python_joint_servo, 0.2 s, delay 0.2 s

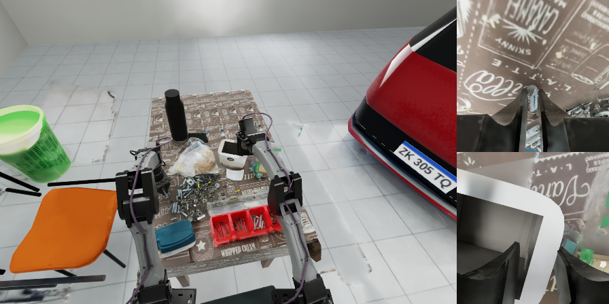R joints 17 150 144 -45 10 11, 604 -66 81, 64 2 -77, 4 -100 1, 35. L joints 12 129 99 -53 -3 -28, 416 309 16, 10 8 -99, 63 -77 0, 11. Camera -92 46 867, 66 -3 -75, 0 -100 3
right.servo_j([0.298, 2.627, 2.518, -0.786, 0.172, 0.194])
right.gripper.move(0.035)
left.servo_j([0.204, 2.249, 1.720, -0.928, -0.058, -0.481])
left.gripper.move(0.011)

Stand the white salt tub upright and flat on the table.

right.servo_j([0.318, 2.646, 2.562, -0.817, 0.321, 0.367])
right.gripper.move(0.034)
left.gripper.move(0.000)
